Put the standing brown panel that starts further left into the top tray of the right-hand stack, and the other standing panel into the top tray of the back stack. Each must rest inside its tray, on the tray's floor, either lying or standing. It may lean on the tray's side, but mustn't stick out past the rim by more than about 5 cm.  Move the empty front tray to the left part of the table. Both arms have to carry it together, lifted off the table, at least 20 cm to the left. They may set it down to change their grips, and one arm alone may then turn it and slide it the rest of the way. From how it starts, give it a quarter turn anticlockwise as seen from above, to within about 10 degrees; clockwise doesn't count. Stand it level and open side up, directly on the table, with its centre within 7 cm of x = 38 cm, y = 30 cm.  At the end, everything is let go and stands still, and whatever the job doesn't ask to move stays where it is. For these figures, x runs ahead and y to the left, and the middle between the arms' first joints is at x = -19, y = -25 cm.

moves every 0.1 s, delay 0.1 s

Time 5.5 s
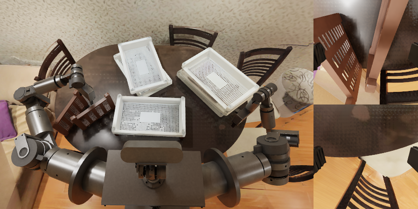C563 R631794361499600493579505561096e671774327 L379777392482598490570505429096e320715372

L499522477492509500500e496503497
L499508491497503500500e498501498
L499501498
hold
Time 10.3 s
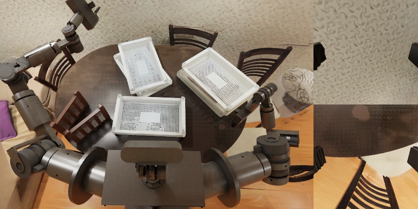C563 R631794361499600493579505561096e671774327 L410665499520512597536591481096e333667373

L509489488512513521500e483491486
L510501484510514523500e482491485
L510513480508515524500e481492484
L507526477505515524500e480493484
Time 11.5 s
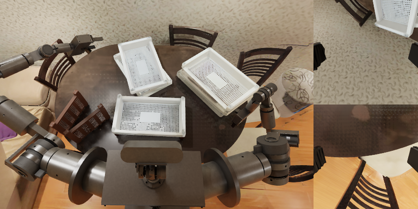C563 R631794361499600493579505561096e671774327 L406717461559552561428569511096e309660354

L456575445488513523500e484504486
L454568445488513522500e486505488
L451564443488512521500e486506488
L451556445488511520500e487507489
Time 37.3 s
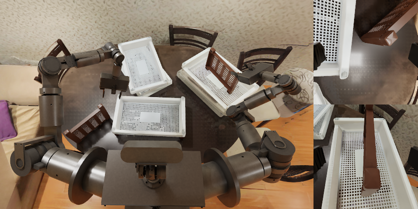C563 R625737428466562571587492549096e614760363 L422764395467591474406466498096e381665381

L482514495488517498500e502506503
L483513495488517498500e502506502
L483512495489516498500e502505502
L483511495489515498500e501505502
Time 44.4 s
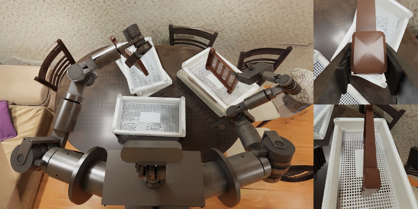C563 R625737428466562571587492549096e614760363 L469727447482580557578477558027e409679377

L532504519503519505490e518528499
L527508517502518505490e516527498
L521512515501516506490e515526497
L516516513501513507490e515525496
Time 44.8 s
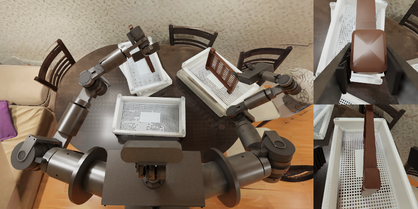C563 R625737428466562571587492549096e614760363 L480729455491577563592481536027e416689376

L512519511500512507490e514522495
L509521509499511507490e512521495
L506521506498509507490e512518495
L505520504498507506490e510515495
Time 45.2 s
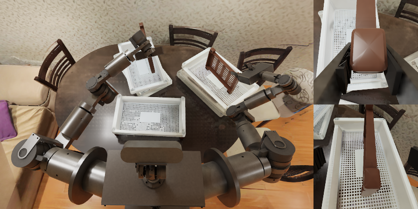C563 R625737428466562571587492549096e614760363 L485738460494576565598493517027e422699374

L504517503499506505490e507512496
L502512502499504504490e504509498
L501508501499502502490e502505499
L501503500e499503500
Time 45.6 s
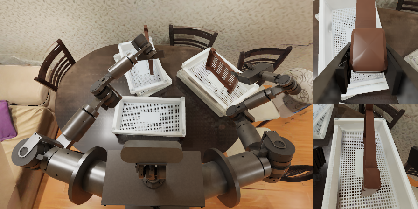C563 R625737428466562571587492549096e614760363 L486743461493576564599499511027e425703373

hold
hold
hold
hold
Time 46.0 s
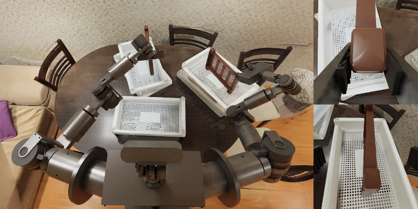C563 R625737428466562571587492549096e614760363 L486743461494576564599499511027e425704372

L502507500e503504498
L506526502500500502490e512509492
L509544502499500504490e522512485
L508551499499500505490e525515481
L505546496500500504490e521514483
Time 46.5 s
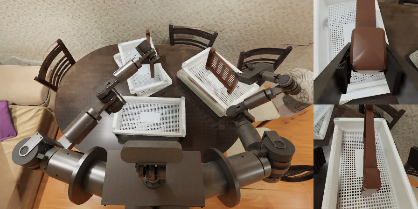C563 R625737428466562571587492549096e614760363 L488757462491576564599503511027e431707368

L503531496500500503490e513509489
L500511499e508502494
hold
hold
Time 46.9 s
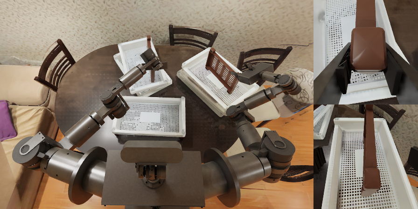C563 R625737428466562571587492549096e614760363 L490767461488576564599507511027e436711363

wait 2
L500502500
L500503500
L500503500
L500503500
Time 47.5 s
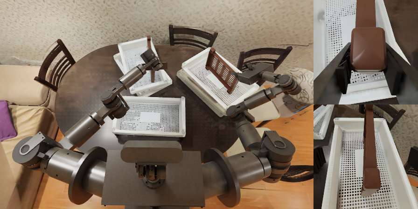C563 R625737428466562571587492549096e614760363 L490768461488576564599507511027e436711363

hold
L500502500
L500502500
L500502500
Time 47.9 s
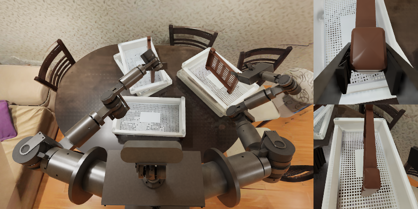C563 R625737428466562571587492549096e614760363 L490769461488576564599507511027e437711363

L500502500
hold
hold
L500499500500500500514
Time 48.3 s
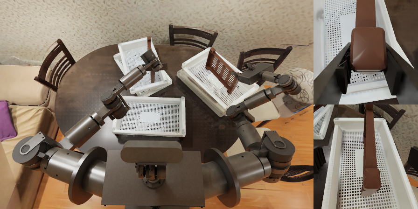C563 R625737428466562571587492549096e614760363 L490770461488576564599507511027e437712363

L500499500500500500509
L500499500500500500511
L500499501500500500505
L500498501500500500512
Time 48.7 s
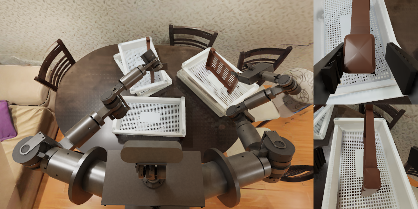C563 R625737428466562571587492549096e614760363 L489769461488576564599507511043e437711363

L500498499500500500510e496497503
L500499500500500500511e496497503
L498499502500500500509
L498498501500500500511
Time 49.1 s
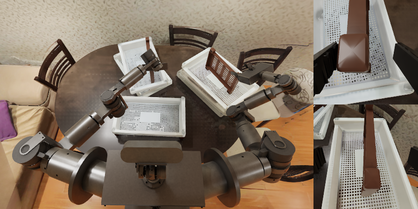C563 R625737428466562571587492549096e614760363 L490769461488576564599507511061e437711363

L499498501500500500510
L500498501500500500527
L500498500500500500525
L500499500500500500506
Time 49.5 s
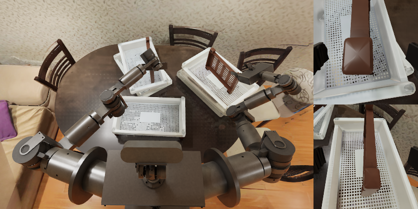C563 R625737428466562571587492549096e614760363 L489768461488576564599507511093e436710364

hold
hold
hold
L500483501e500490501
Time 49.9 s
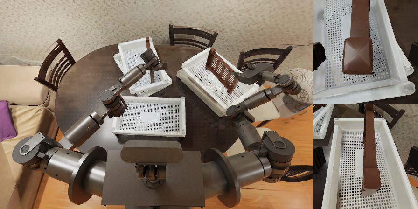C563 R625737428466562571587492549096e614760363 L489768461488576564599507511096e436709364

L500452501e501473500
L499446501e501471500
L500472500e501486500
L501495500
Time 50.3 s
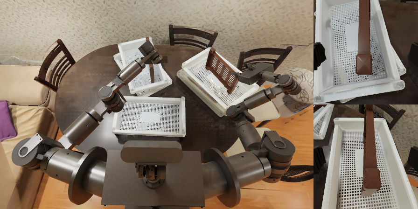C563 R625737428466562571587492549096e614760363 L489752462488576564599507511096e437701363

hold
hold
hold
hold
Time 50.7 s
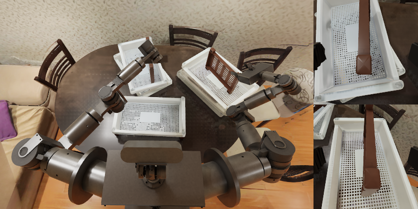C563 R625737428466562571587492549096e614760363 L489752461488576564599507511096e437701363

R498499501e500500500
R492497503501499498500e500501499
R484494506503498496500e499503498
R475491508504496495500e498505497
R465490508505495494500e498506496
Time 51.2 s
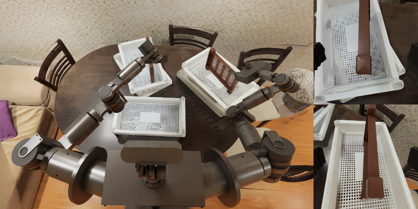C563 R619735430467561572585487550096e614761363 L489752461488576564599507511096e437701363

R455490507506494493500e498509494
R445493505507492493500e498510493
R435496501507490493500e498511492
R426501495506488494500e499511493
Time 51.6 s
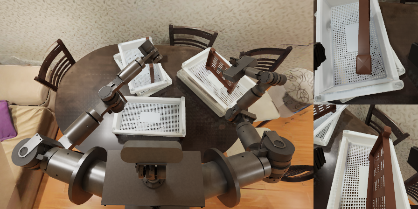C563 R598730433465557574578473557096e613765361 L489752461488576564599507511096e437701363

R419508488505487495500e500511492
R414517480503485495500e501512492
R409526470501483496500e501512491
R412535460499483497500e502513490
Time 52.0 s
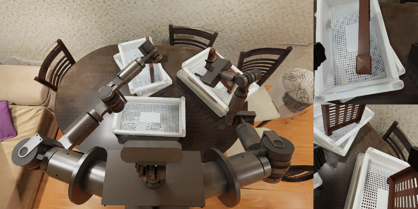C563 R561735428453555569561464570096e613769357 L489752461488576564599507511096e437701363

R415544449497482497500e504513490
R420552440495482498500e505513490
R430557434492483498500e505512490
R441559429490484498500e505510492
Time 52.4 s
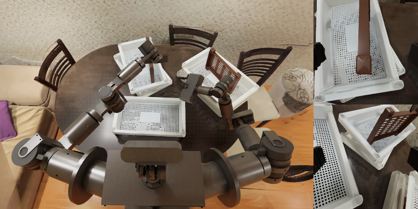C563 R523754405438560551539467586096e614775353 L489752461488576564599507511096e437701363

R451560426488485497500e506509492
R464559426487487496500e505508493
R474555429488489497500e506508493
R482549435488491497500e507507494
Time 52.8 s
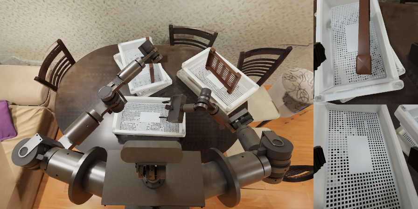C563 R503780374432569525519483597096e616778350 L489752461488576564599507511096e437701363

R489542444489492497500e505505495
R494533455491494497500e504504496
R498524467494497497500e503503497
R500513482497498499500e502501499
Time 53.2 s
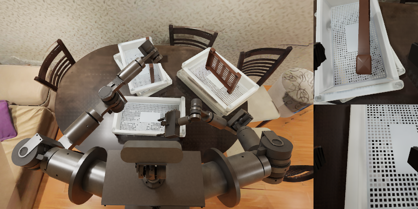C563 R498796352433574507508498600096e619780348 L489752461488576564599507511096e437701363

R500505493e502501499
hold
hold
hold
